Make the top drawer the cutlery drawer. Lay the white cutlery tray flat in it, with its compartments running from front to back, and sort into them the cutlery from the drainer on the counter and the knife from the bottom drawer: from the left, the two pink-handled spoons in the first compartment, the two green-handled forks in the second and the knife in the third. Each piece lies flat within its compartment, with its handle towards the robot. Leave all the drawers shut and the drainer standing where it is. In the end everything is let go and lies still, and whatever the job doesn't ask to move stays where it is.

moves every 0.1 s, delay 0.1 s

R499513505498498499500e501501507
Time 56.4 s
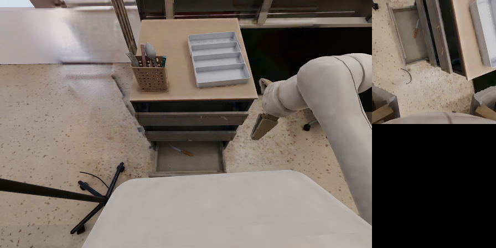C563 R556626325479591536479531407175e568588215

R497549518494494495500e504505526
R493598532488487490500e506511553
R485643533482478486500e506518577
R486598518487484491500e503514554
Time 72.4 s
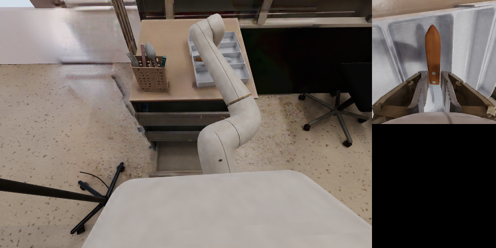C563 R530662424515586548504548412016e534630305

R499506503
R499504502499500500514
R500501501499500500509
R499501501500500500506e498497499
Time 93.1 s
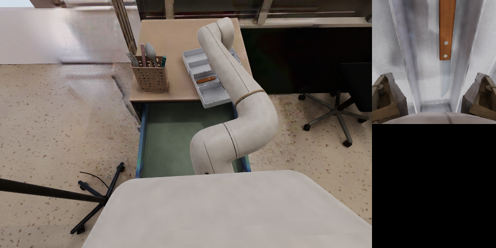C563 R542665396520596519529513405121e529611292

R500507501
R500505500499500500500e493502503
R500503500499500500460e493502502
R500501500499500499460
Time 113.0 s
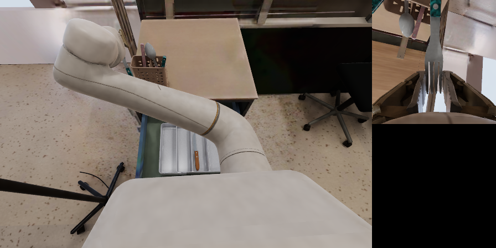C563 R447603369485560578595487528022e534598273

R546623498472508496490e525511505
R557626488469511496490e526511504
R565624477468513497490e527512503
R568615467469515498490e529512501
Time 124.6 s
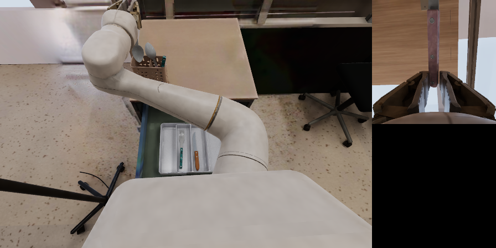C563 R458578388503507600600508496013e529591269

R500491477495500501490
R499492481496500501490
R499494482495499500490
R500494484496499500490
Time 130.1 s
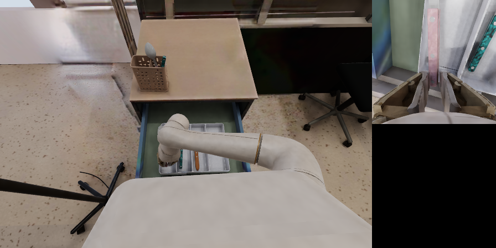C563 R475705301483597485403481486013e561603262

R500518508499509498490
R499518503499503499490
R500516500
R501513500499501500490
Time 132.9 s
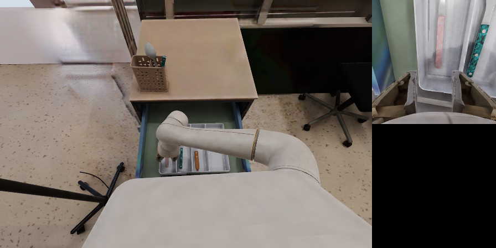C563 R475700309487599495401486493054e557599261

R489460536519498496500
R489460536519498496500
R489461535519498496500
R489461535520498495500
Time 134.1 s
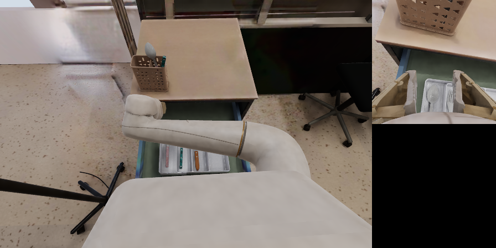C563 R465654354503571571402517488054e546592259

R488462533519498496500
R489462532519498495500
R489461529518498495500
R489460527518499495500
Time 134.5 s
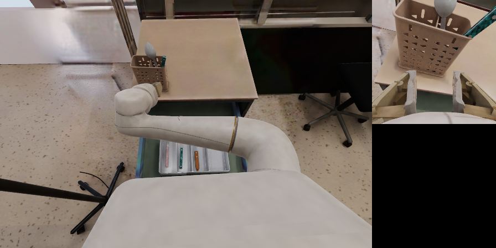C563 R462638367506548588404526492054e543592262

R489462523516499496500
R489466520514498497500
R494481511508499498500
R497496503
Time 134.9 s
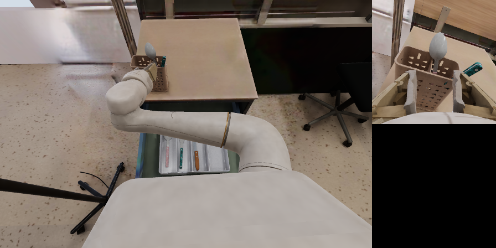C563 R459625375506530595405532496054e540593265

R498500500
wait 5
R501499511500502502500
R503499522500504504500
R503500531500505505500
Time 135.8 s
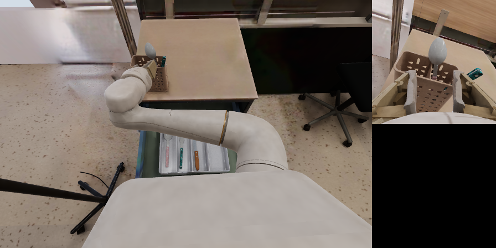C563 R459624379508530595405530499054e538594268

R503501535501506505500
R501502527501504504500
R501502523500504503500e493514520
R502499523500504504500e494516520
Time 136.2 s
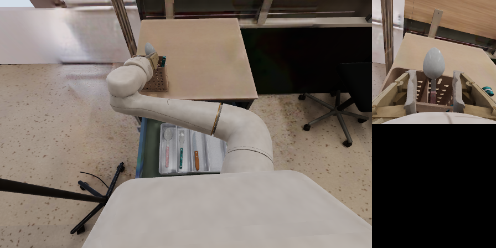C563 R460623391513528595403524506054e533597275

R504504523499504504500
R504504514499503502500
R503502511
R501501511500501501500
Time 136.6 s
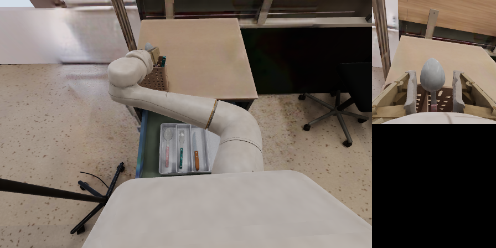C563 R461624398515530594403521509054e531601280

R501502511e499510511
R499502508500501501500e500511510
R503505507
R503503506
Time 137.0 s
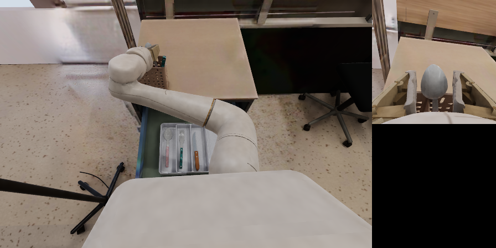C563 R461624401516530594403520511054e530604283

R502502506
R503502506
R503502506e503509507
R502501505e504510507
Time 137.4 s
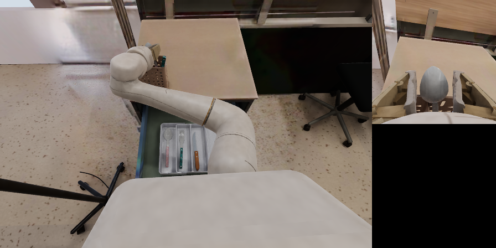C563 R461624403516529594403520511054e530605284

R503504503500500501460
R502502501500500501460
R501501500500500500460
R501501499500500500464
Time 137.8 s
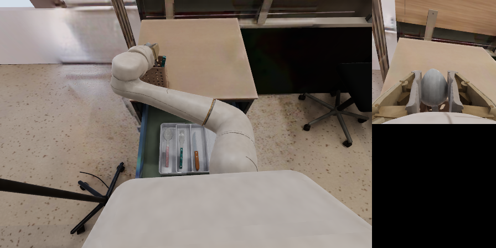C563 R462625404516529594403519511037e531607286

R501501499500500500464
R500501499500500500464
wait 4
R500491499
R500482497501499500490
R498466495504498501490
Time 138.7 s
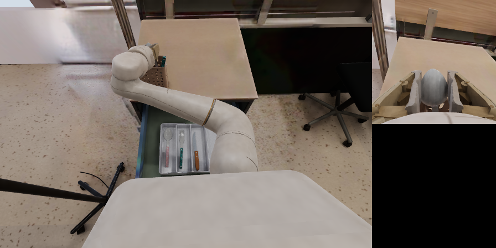C563 R462624403516530594403520510037e531607285

R497456493505498501490
R496446491506497501490
R496441489507496501490
R497438487508496501490
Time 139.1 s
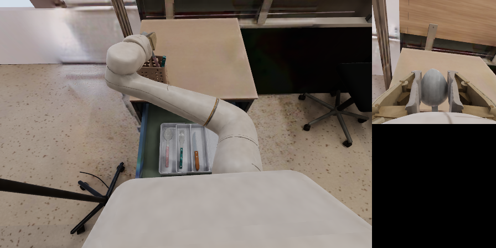C563 R461605400512523597402519507037e532603281

R497438487508496501490
R497440482507497501490e501493490
R497442478505497501490
R498462471498498501490
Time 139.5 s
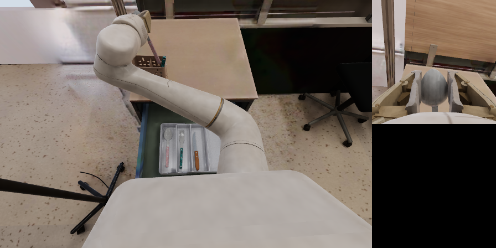C563 R460586394508515599402519505037e533600277

R501478465493499501490
R498486466492499501490
R500487476495500501490
R499489481496499501490
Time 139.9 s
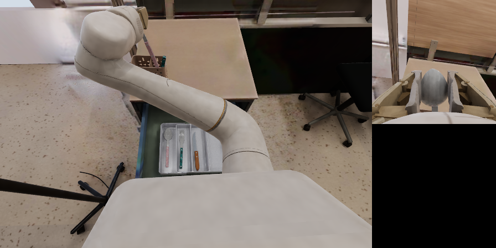C563 R460579382507524597402519502037e533597272

R499492482496499500490
R500491483497500501490
R499493486497500501490
R499493489
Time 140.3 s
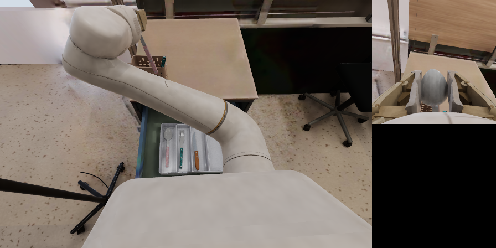C563 R461577376507530595402519501037e533595270

R498494491499499501490e499493493
R499495492498499500490e500493493
R500492493
R499494493499500501490
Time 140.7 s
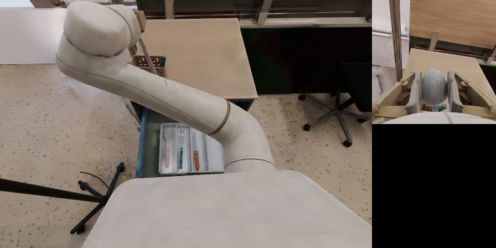C563 R460576372507534594402520500037e533594268

R500495494
R500495495
R499496497
R499497498
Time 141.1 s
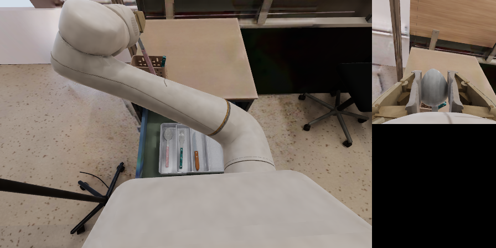C563 R461575371507535594402519500037e533593268

R499497499
R499497499
R500497499
R500497500
R500498500
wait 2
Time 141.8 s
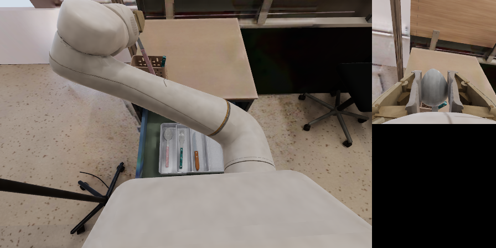C563 R460575370506534594402519500037e533594268

hold
R499511502497500499490e500501502
R496543506491499498490e502506506
R495587509482498498490e506512512
R503627508473499498490e513519517
R517652500467502499490e521525520
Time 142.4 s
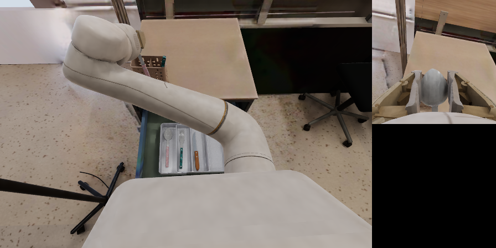C563 R457605372504555583402519492037e536598272

R529664484463504501490e529531521
R525600487477503500490e522520512
R531593476476504502490e527523510
R532612450467506507490e537530509
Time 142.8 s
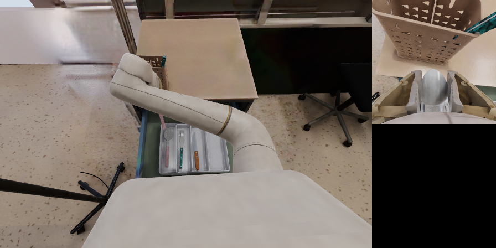C563 R465649366505581558402514489037e544606278

R542620437462508507490e546537508
R538589438468508507490e544534503
R528560448476507507490e536527499
R517534466485505505490e524517498
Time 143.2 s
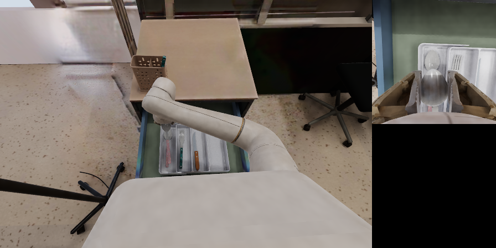C563 R478690340498599512400499496037e558618280

R509514486494502502490e510508499
R503504496
R501502499
hold
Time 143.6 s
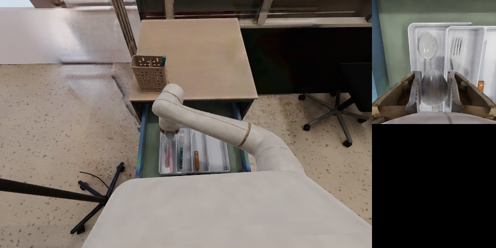C563 R480694337497600507400497498037e562621280

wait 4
R500509507500501500490
R501519515500503500490
R501525516499503500490
R499523512e490495507
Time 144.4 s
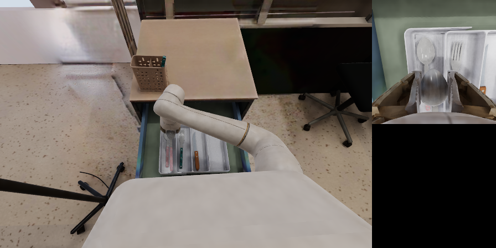C563 R480700341497600507400497500037e562623282

R499516507e489487502
R501511504
R499511501
R499513500
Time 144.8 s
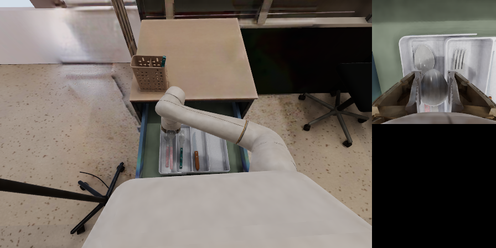C563 R480706343497600507400497501036e560621283

R499511500e494493500
R500508500e492490499
R500503501
R499504500
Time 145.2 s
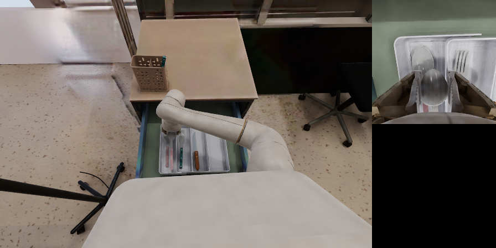C563 R480709343497600506400497501036e559620284

R499505500
R500506500
R500506501e495495500
R500505501e494493499
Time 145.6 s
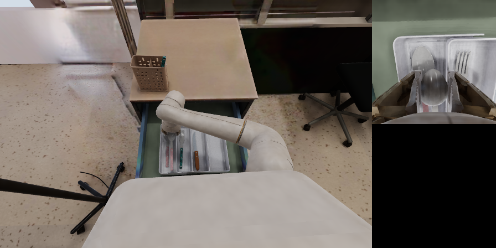C563 R480711343496600506400496501036e558620284

R500501500500500499514
R500501500500500499510
R500501500500500499509
hold
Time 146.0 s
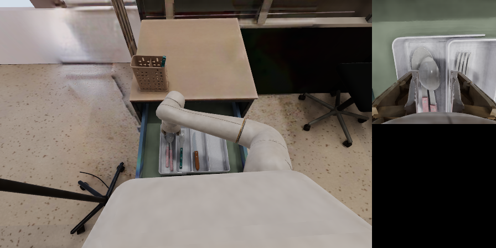C563 R480711343497600507400497501046e557619284

hold
hold
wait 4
R500489500
R500477500
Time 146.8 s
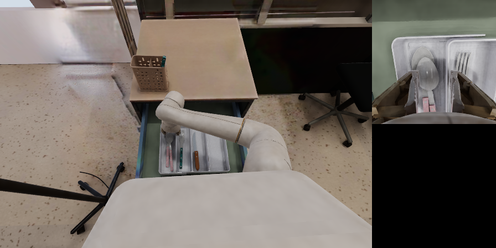C563 R480711343498600506400498501046e557618283

R498463503504501501486
R498456505507501501486
R498454509512501501492
R498457513517501501500e500472470
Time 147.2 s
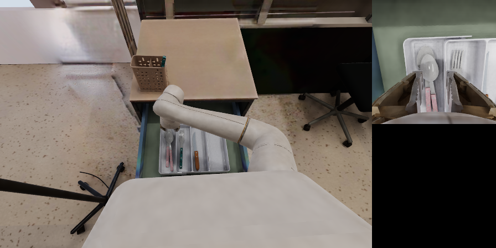C563 R480695345498599516400497502033e557611276

R499459513519501500500e500472468
R499460513519501500500
R498461512519500500500
R499461512519500500500
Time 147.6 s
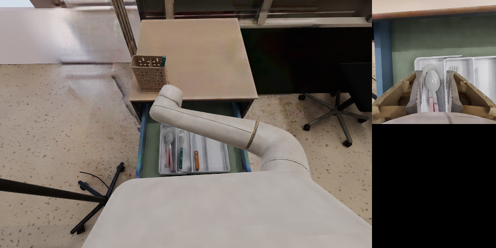C563 R479682350497592539400496502033e557603267

R499461512519501501500
R499461512519501501500
R499461511518501500500
R499462511518501500500
